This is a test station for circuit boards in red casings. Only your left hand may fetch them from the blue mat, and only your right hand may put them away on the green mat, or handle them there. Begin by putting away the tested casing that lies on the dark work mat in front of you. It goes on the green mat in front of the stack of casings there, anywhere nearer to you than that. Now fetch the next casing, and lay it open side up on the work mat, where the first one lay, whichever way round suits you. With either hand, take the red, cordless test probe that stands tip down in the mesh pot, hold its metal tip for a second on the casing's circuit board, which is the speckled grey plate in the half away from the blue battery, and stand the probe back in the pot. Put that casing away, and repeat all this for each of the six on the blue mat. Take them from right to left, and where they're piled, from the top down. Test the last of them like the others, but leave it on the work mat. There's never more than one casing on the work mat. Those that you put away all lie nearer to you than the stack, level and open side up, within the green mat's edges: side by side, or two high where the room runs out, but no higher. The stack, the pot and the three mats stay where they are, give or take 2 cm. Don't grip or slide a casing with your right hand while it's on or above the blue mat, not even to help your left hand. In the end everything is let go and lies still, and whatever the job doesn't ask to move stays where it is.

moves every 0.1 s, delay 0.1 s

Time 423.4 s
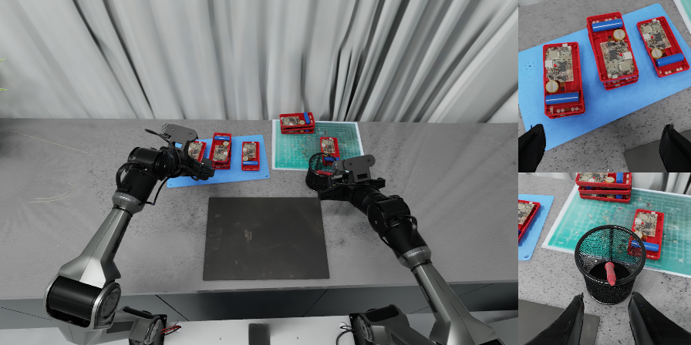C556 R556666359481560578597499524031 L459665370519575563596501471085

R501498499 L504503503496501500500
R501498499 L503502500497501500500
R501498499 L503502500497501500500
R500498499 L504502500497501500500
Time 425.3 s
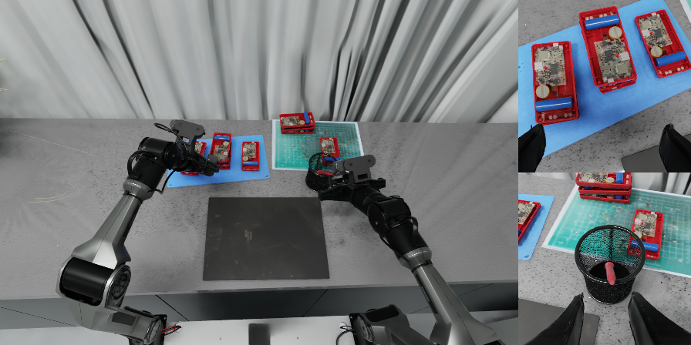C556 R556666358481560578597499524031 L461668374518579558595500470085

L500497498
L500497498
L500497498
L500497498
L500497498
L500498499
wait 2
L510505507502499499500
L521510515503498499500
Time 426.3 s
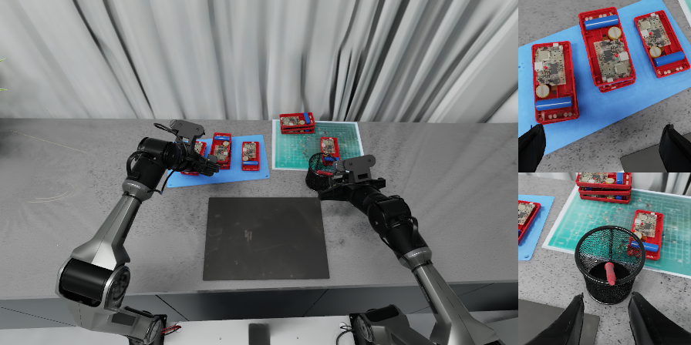C556 R556666358481559578597499524031 L462668374519579559595500470085

L531514522505496499500
L534517526506494499500
L533515527508493498500
L534511527509493498500
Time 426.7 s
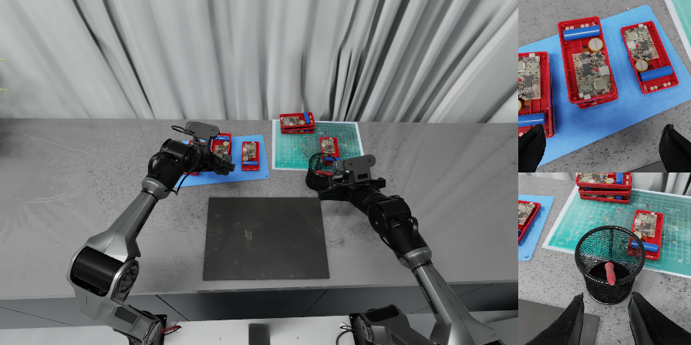C556 R556666358481559578597499524031 L472673378518577562596499474085

L533509526509494498500
L530508524508495498500
L521504519507496499500
L517501517507497499500
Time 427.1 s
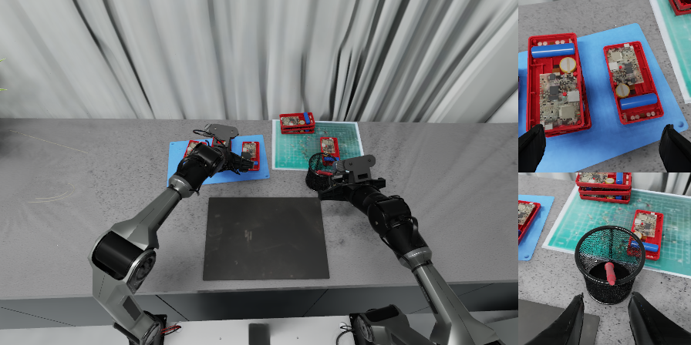C556 R556666358481559578597499524031 L483678385515573567598497480085

L514499515507498500500
L513498514506498500500
L511497512506499500500
L508496511505499501500
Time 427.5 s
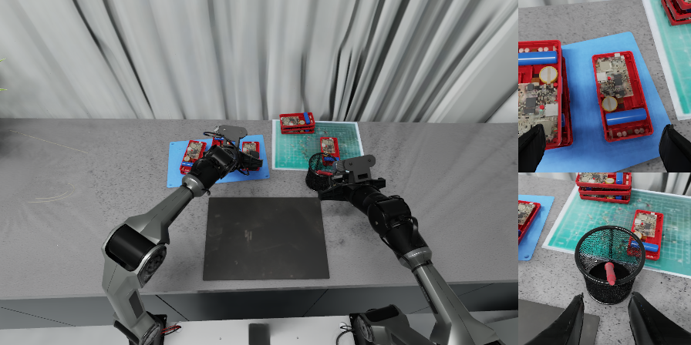C556 R556666358481559578597499524031 L488681388514571569599496484085

L506494509505500501500
L505493509505500501500
L505494508505500501500
L505494509506500501500
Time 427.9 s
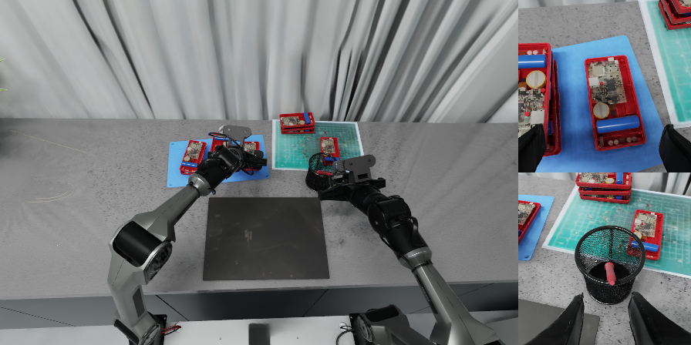C556 R556666358481559578597499524031 L491683390514570570599495485085

L504493508505500501500
L502491506505500502500
L499490505505501502500
L498490504504501502500
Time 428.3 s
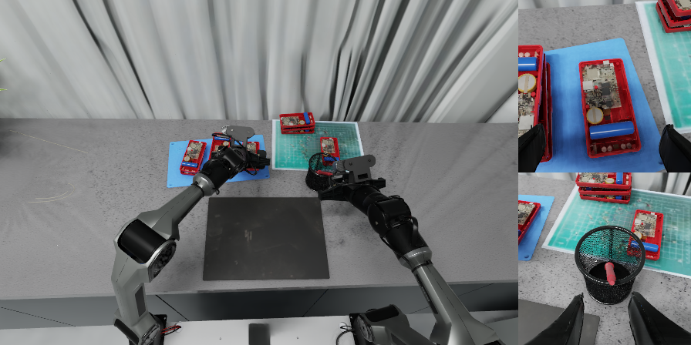C556 R556666358481559578597499524031 L493683391513569571599495486085

L497490504504501502500
L497490504504501502500
L497491503504501502500
L497491504504501502500
L497491504504501502500
L497491503504501502500
L497491503504501502500
L497491503504501502500
L497491504504501502500
L497491504504501502500
L497491503503501502500
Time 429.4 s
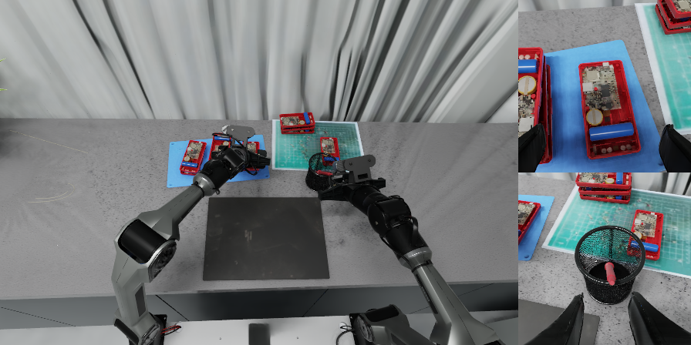C556 R556666358481559578597499524031 L493683391513569572599496486085

L497492503503500501500
L498492503503501501500
L497492502503501501500
L497493502503500502500
L497493502503500502500
L497492502503500501500
L498493502503501501500
L498493502503501501500
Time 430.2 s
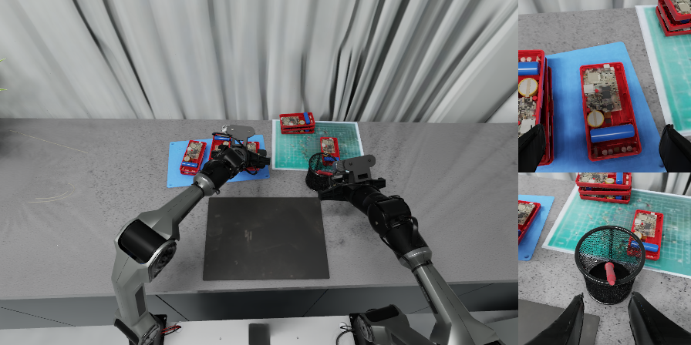C556 R556666358481559578597499524031 L493683392513568572599496486085

L498493502503501501500
L497493502
L497493502
L497494502
L497494501
L497494501
L497494501
L497494501
L499496510498498502489
L501498518494496503489
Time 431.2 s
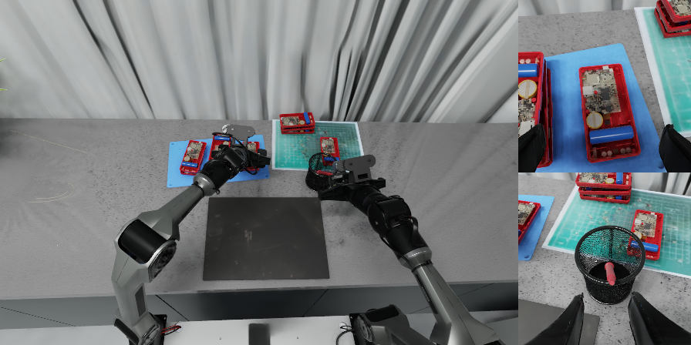C556 R556666358481559578597499524031 L493682392513568573599496486083

L504505526490493504494
L504513528486491505500
L501524521487491504500
L497529511490493503500
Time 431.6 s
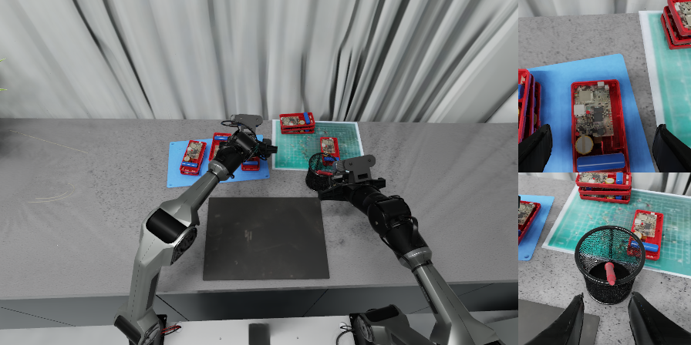C556 R556666358481559578597499524031 L497685401507575566600498493075

L495527505493494501500
L495516504496495500500
L495509502498496500500
L494505501498497501500
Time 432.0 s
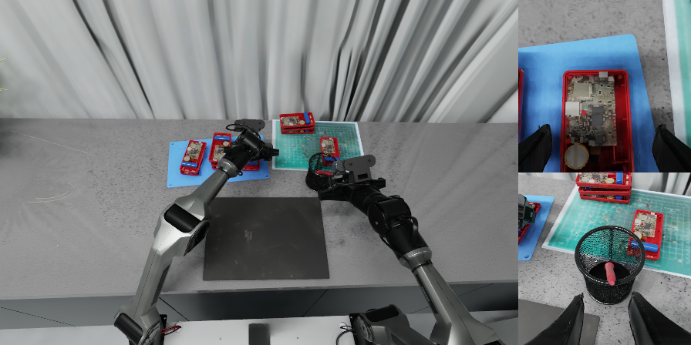C556 R556666358481559578597499524031 L498696403502580559600499498075

L493504500498497502500
L493504500498497502500
L493502499498497502500
L492500500
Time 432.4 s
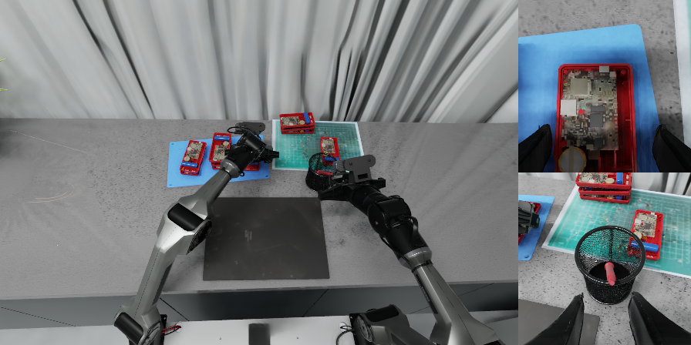C556 R556666358481559578597499524031 L498700403500582557600500499075

L492499500
L492499501501498501500
L492499501
L492497501
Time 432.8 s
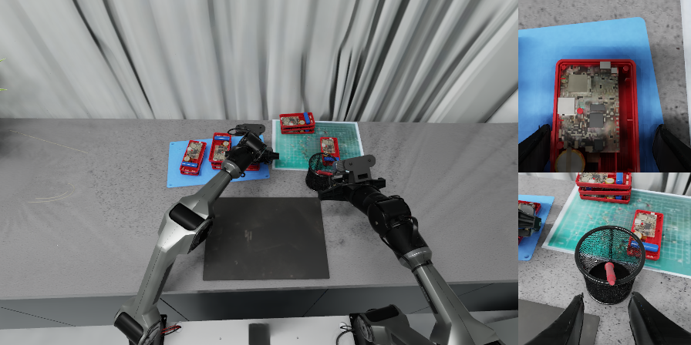C556 R556666358481559578597499524031 L498702403500582557600500500075

L492496501
L492496501
L493496500
L492496500
L492496501
L493496501
L492497500
L492496500
L493497500
L492497501
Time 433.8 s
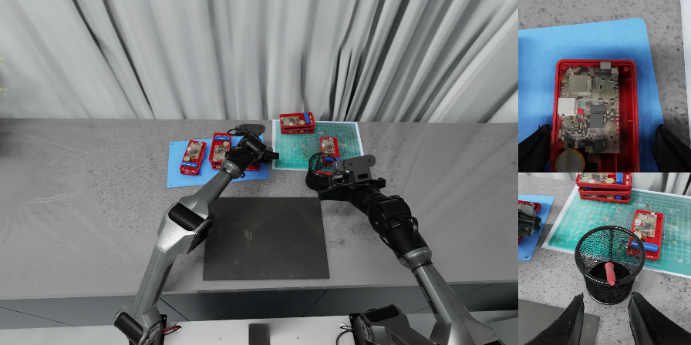C556 R556666358481559578597499524031 L498702403500582557600500500075

L492497500
L492496500
L492496501501499502474
L492497500501499502474
L493496500501499502485
L494496500501499501490
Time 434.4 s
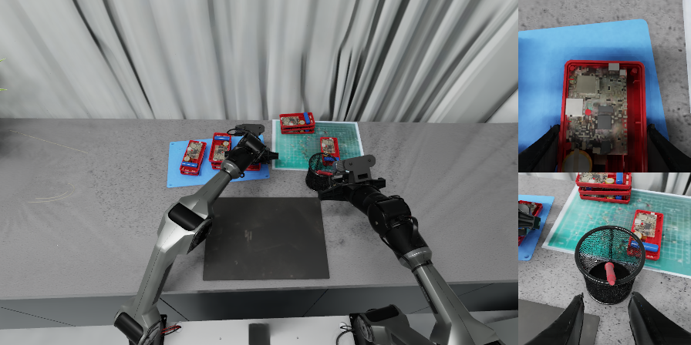C556 R556666358481559578597499524031 L497702403500582557600500500060

L494496500500499501490
L494496500500499501490
L496480498502500501490
L497465496503501500490
L498465481503500501490
L499468467503500501490
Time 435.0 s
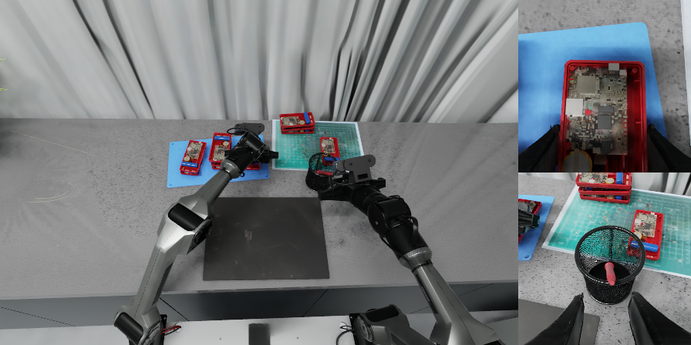C556 R556666358481559578597499524031 L497700403499582557600501500060

L500474464
L501480463503500501490
L500485462
L498487460502499502490
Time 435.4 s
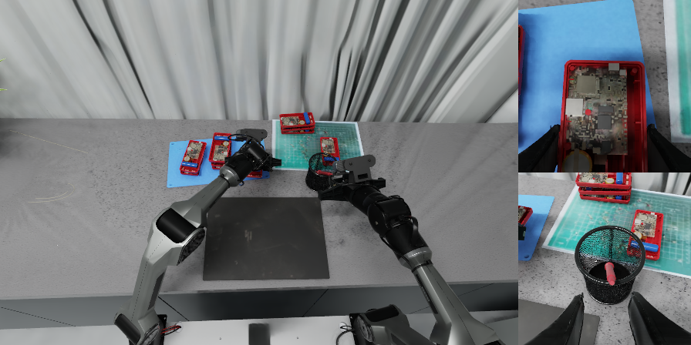C556 R556666358481559578597499524031 L499696391499582557600501499060

L498489458
L498491458
L497493459502499502490
L497495459501498503490
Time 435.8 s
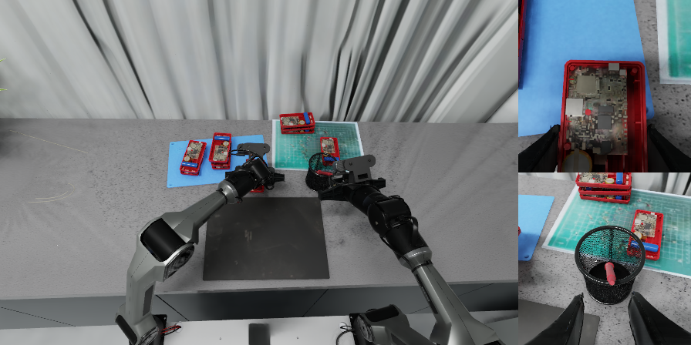C556 R556666358481559578597499524031 L500694377499582557600502499060

L496496458501498503490
L495498459501498504490
L492500458501498505490
L491502458501497506490
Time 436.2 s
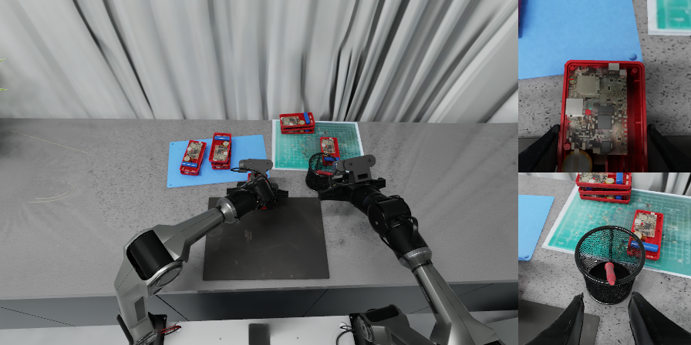C556 R556666358481559578597499524031 L502694363499582558600501499060

L489503458500497507490
L488506459500497507490
L487508459501497507490
L487510461501496508490
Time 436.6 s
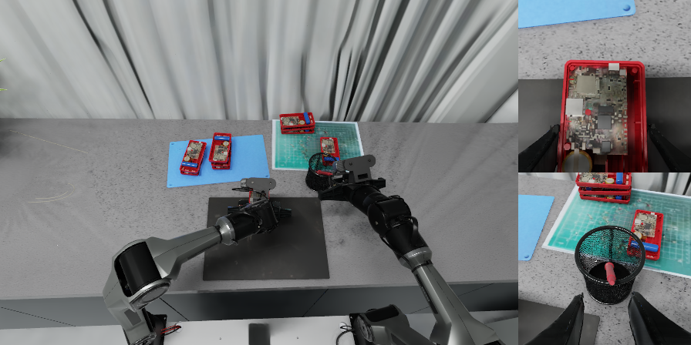C556 R556666358481559578597499524031 L504695348499582557600502500060

L488517469502497507490
L489524477502497507490
L487526488502498507490
L487524497502498507490
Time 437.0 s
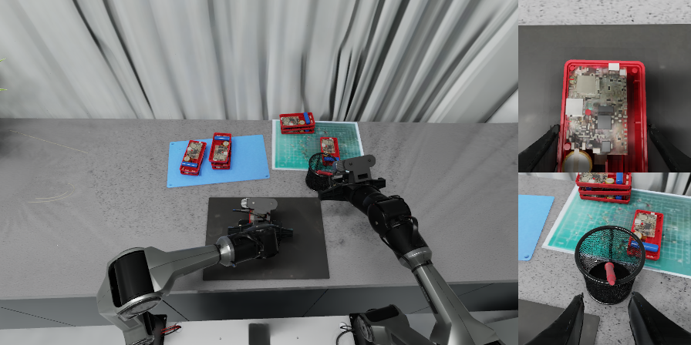C556 R556666358481559578597499524031 L504701336498582558600502501060

L486517501501498508522
L485514501500498509522
L484509501500498510514
L480505502499497511500
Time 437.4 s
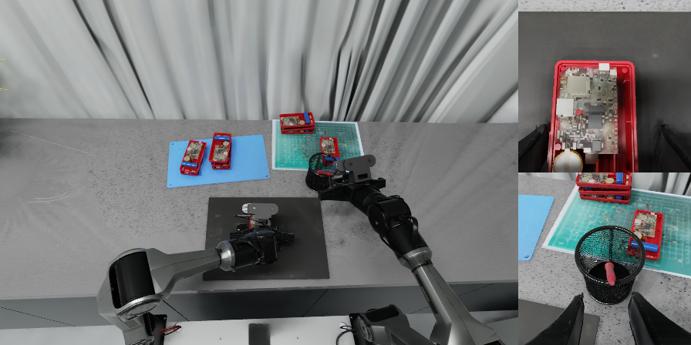C556 R556666358481559578597499524031 L506702336502581558600499499079

L477491507499496510500
L475476511499495509500
L473472523500497507500
L471475532501499506500
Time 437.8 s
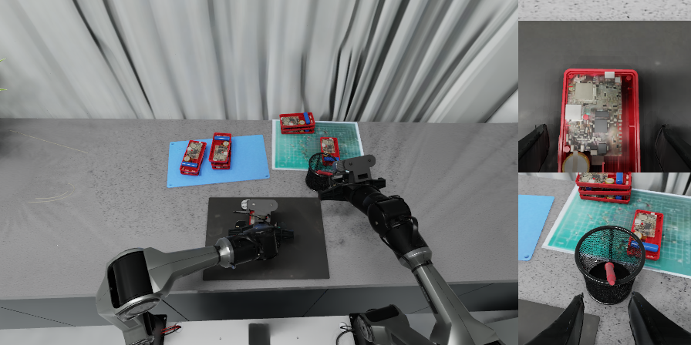C556 R556666358481559578597499524031 L505697338500582558600500500080

L469482538501501506500
L475490527501500506500
L477491527501501505500
L477490530501502504500
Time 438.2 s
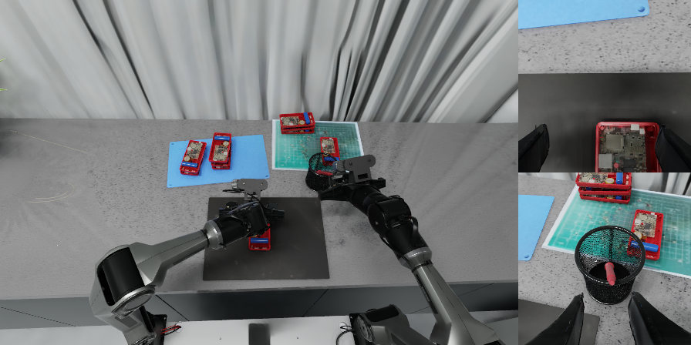C556 R556666358481559578597499524031 L498691348500581558600500500080

L475488537501503504500
L478491529501502504500
L479493529501502504500
L479494532501502503500
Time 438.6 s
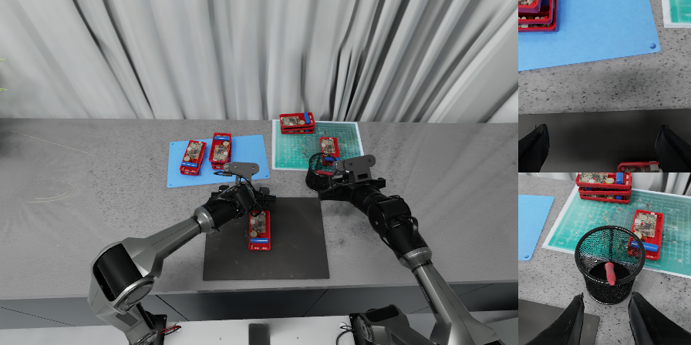C556 R556666358481559578597499524031 L493687358502580560600500497080

L478493538501503503500
L481498530500502503500
L482498529500502503500
L482496531500502502500
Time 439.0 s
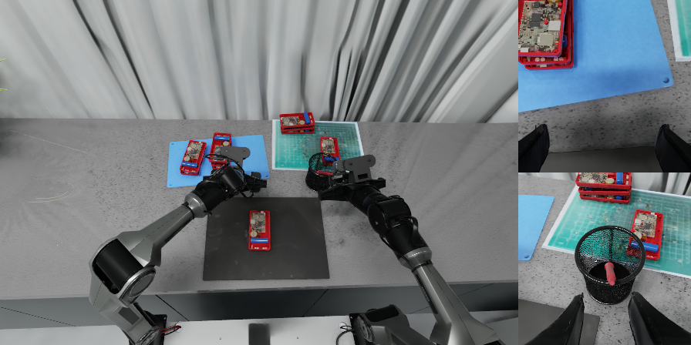C556 R556666358481559578597499524031 L488683369504579561600499495080

L481492537501503501500
L483495530501503501500
L483494530
L482493532501502501500
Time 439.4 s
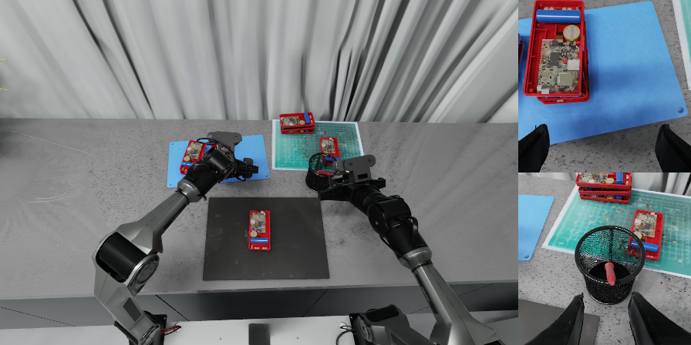C556 R556666358481559578597499524031 L482680379506578562600498492080

L480491534501503501500
L481494527
L484495523
L487496519499501500500
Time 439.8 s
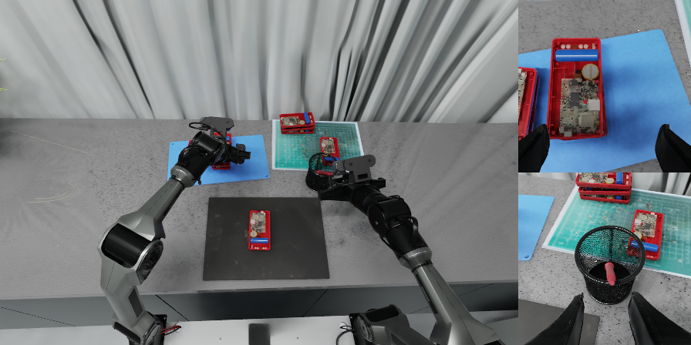C556 R556666358481559578597499524031 L477677389508577564599498490080

L489496517
L490496514
L492496512500501500500
L493497509
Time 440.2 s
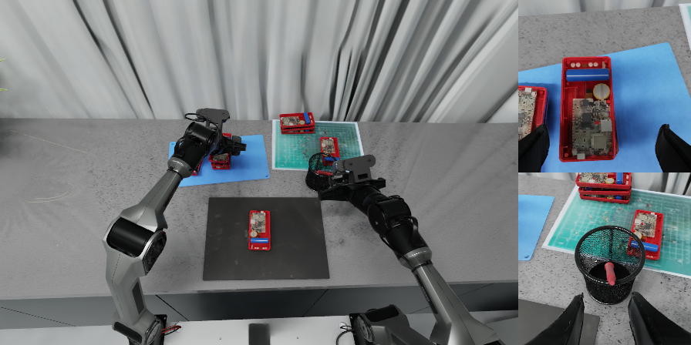C556 R556666358481559578597499524031 L474675395509577564599498489080

L495498506
L496497505
L496497506
L495496507
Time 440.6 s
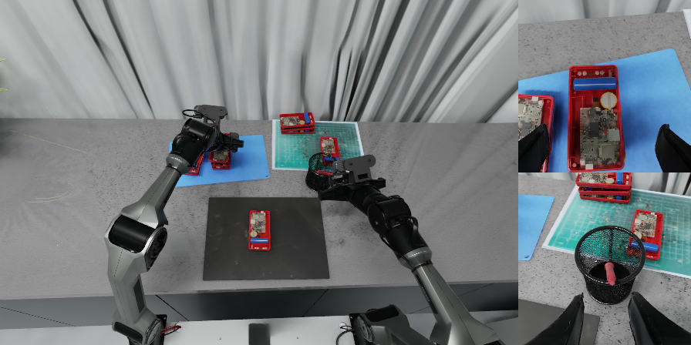C556 R556666358481559578597499524031 L473675397509576564599498488080

L494496507
L495497505
L497498502
L498498500
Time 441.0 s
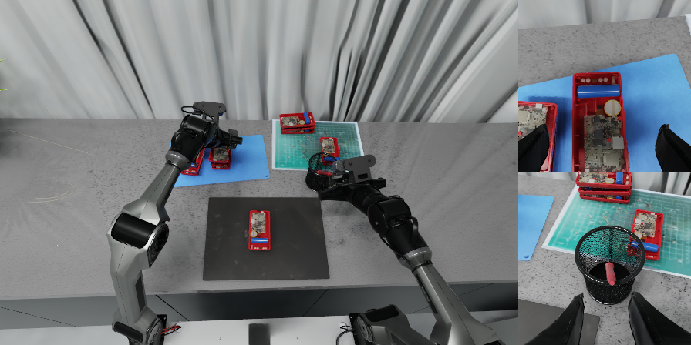C556 R556666358481559578597499524031 L472674399509577564599498488080

L498498500
L499498500
L499498500
L499498500
L499498500
L499498500
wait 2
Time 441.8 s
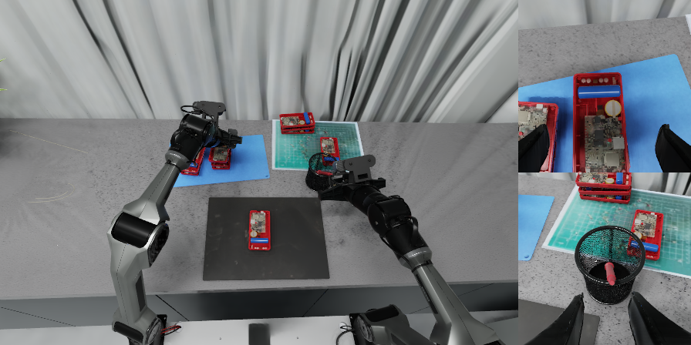C556 R556666358481559578597499524031 L472674399509577564599498488080

hold
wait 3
R500509511
R501518522500500502500
R499527530
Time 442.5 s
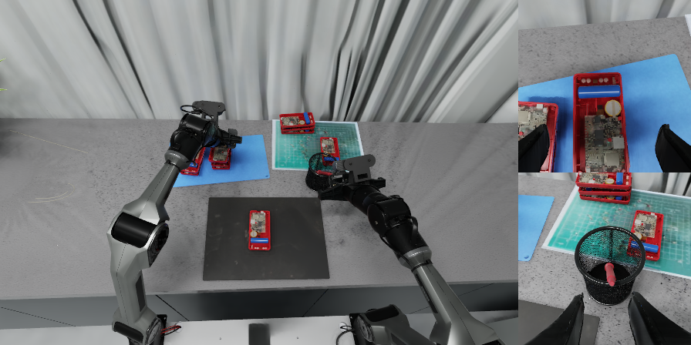C556 R556666360481559578597499525031 L472674399509577563599498488080

R499533531
R499529524
R500523517
R501514509499501500470
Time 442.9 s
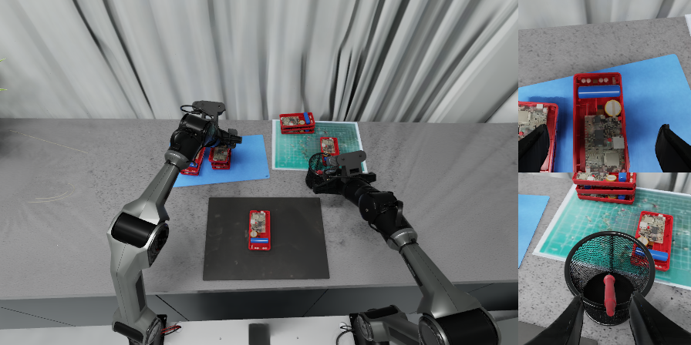C556 R555674368479559578597500526031 L472674399509577563599498488080

R503508504499502500470
R503506501499501501484
R502505501499501501495
R503505501499501500495
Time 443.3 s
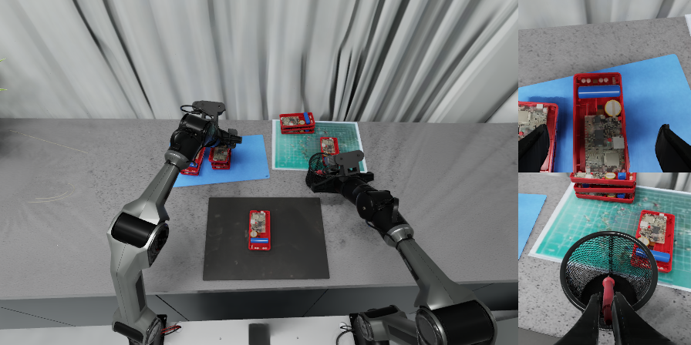C556 R555676370479559578597500526007 L472674399509577563599498488080

R503504501499501501495
R504489496500501500495
R506473492
R506454486
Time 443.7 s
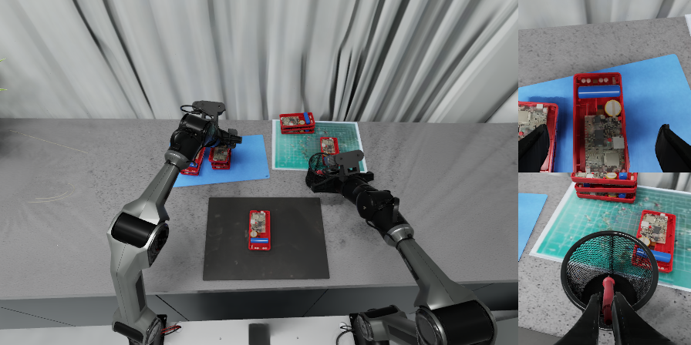C556 R555674369479560577597500526007 L472674399509577563599498488080

R507440482
R506437479
R505439478499500500495
R490456482496499499495
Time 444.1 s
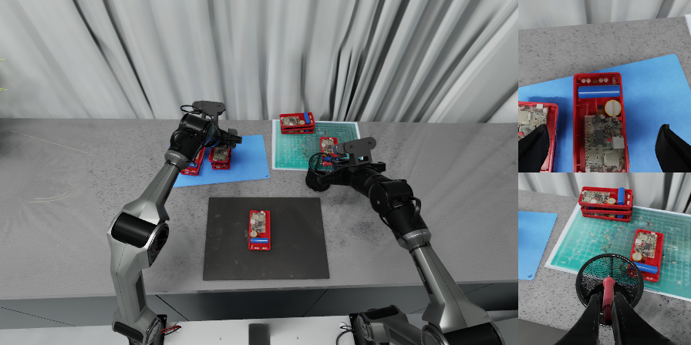C556 R556656365479559578597500526007 L472674399509577563599498488080

R475471486494498499495
R472485491493498499495
R468498493492499498495
R465505492491499497495
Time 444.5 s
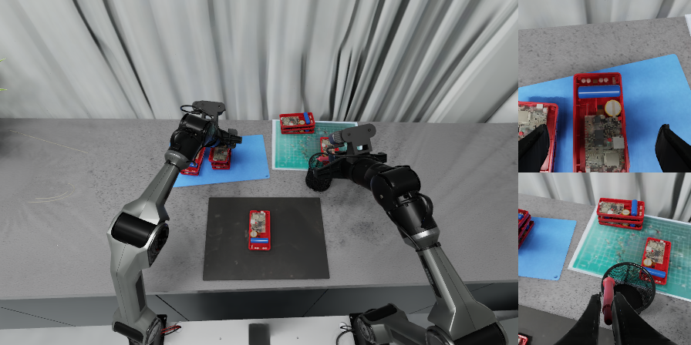C556 R548644360477562575596500529007 L472674399509577563599498488080

R464507491492499497495
R465510489492499497495
R466512486492498497495
R468513485492499497495
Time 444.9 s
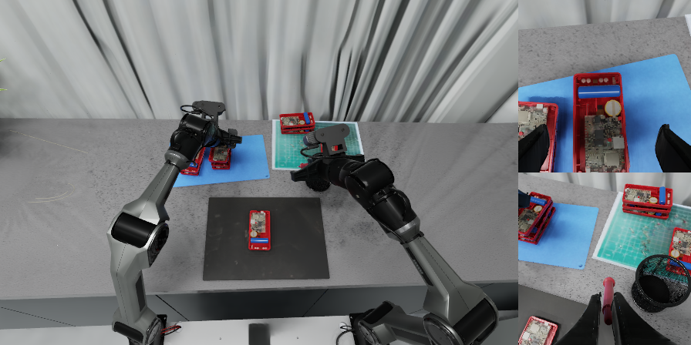C556 R535645356475568569595501532007 L472674399509577563599498488080

R471517481492498496495
R475520478492498496495
R477523476492498496495
R487517484495499496495
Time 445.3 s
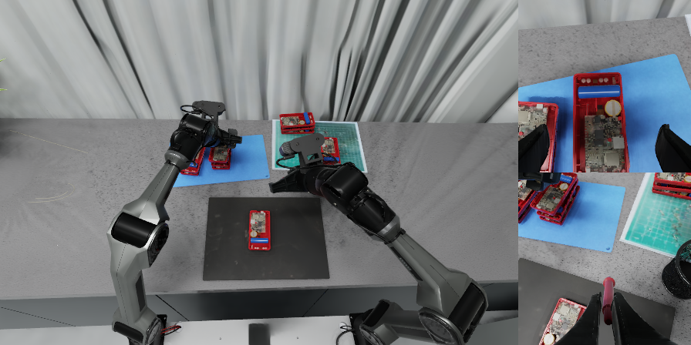C556 R523650349473574562593504537007 L472674399509577563599498488080

R490520481495500496495
R492523478494499495495
R491525475494499495495
R495521480495500495495
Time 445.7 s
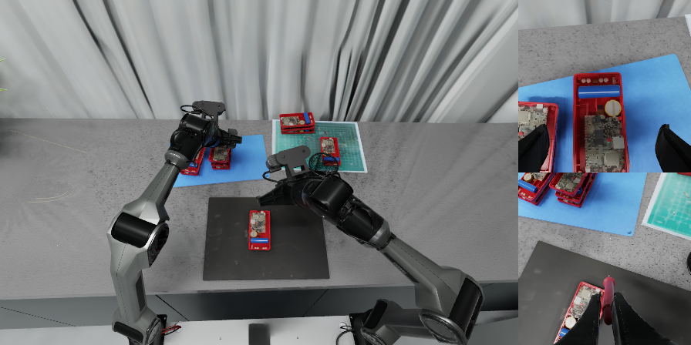C556 R516654342471577557592506539007 L472674399509577563599498488080

R500520484496501494495
R503519488497501493495
R505519490497501493495
R506517492498501493495
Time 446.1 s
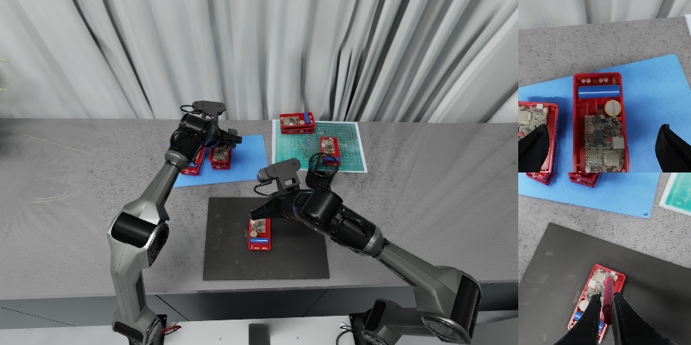C556 R512658336470580553591507540007 L472674399509577563599498488080

R506516493498502493495
R507515495498502493495
R507515498499502494495
R507516500499501493495
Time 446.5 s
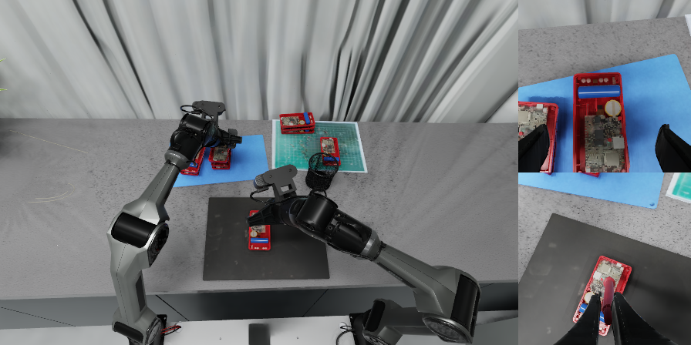C556 R511661333471581551591508541007 L472674399509577563599498488080

R507517501500501494495
R506514502501501494495
R506511503501501495495
R507508503501501495495
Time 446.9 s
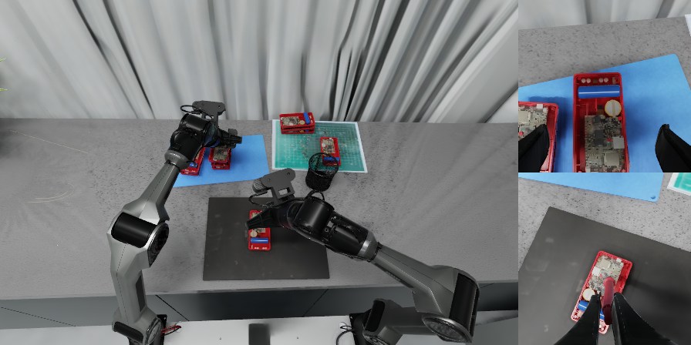C556 R511663333472582550591507540007 L472674399509577563599498488080

R508508503501501495495
R508508503501501495495
R508508503501501495495
R508507503501501495495
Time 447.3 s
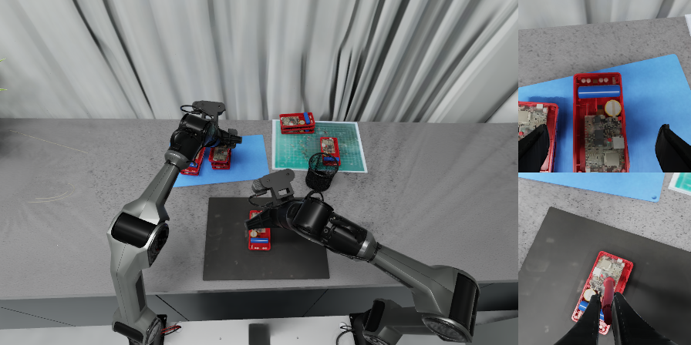C556 R510664333472582550591507540007 L472674399509577563599498488080

R508507503501501495495
R508507503500501495495
R509507503500501495495
R508507502501501495495
R508507502501501495495
R508507502500501495495
R508507503501501495495
R508515504501501495495
R508524504501501495495
R508527504501501495495
R509523503501502496495
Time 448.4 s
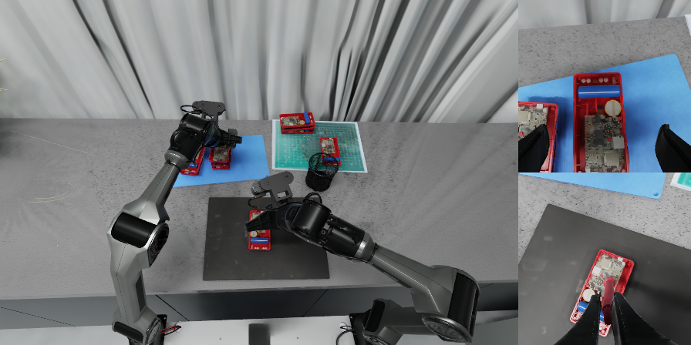C556 R510667333472582550591507540007 L472674399509577563599498488080

R509517503501502496495
R509516503501501495495
R508514503500501494495
R508511503500501493495
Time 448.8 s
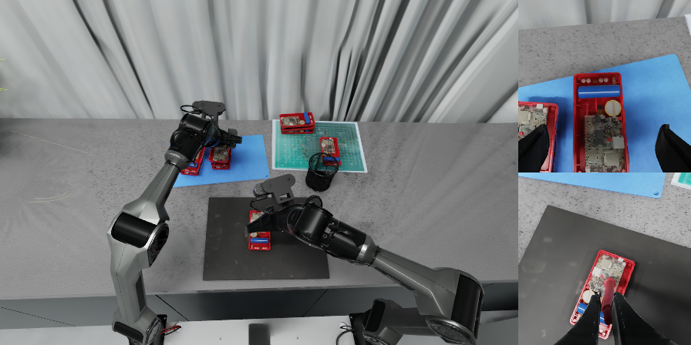C556 R510668333470580552591508540006 L472674399509577563599498488080

R508511504500501493495
R508511504500501493495
R508511504500501493495
R508511503500501493495
R508511504500501493495
R508510504500501493495
R508510503500501493495
R508510503500501493495
R511499502500500496495
R513487500501499498495
R524472504504499500495
R534458508508500502495
R546456516511501501495
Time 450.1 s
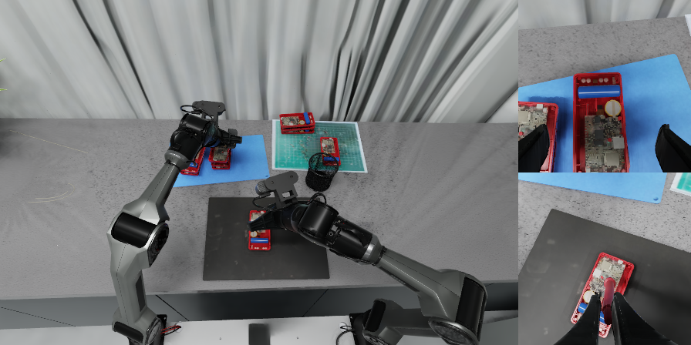C556 R512663333468579552591510541006 L472674399509577563599498488080

R553461522512503498495
R551472525511504495495
R546479525510504494495
R541483524508504494495
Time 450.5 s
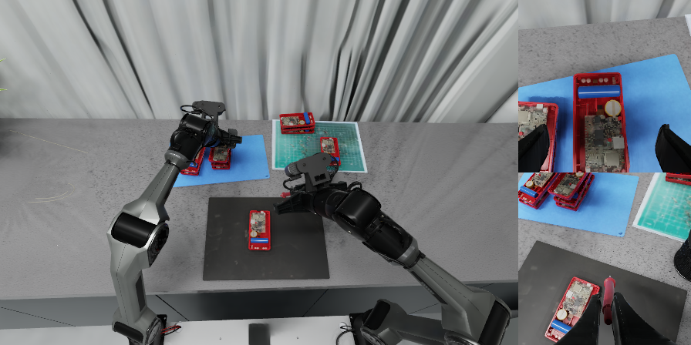C556 R526650340468571563592506540006 L472674399509577563599498488080

R538487526507504493495
R536488529507505493495
R535490530507505492495
R534495533505505492495
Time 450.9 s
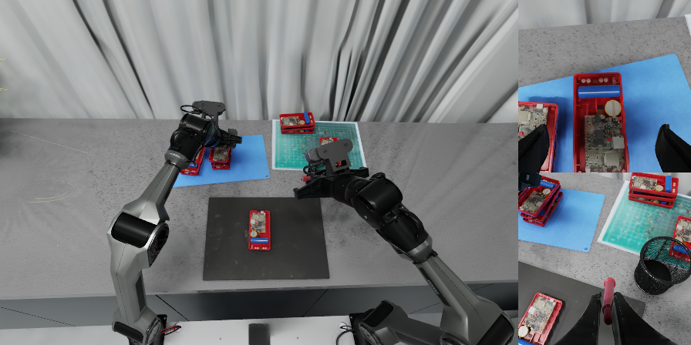C556 R538645348475568569594498535006 L472674399509577563599498488080

R534501535503505492495
R532505535502505492495
R523518531498504493495
R515528528494503493495
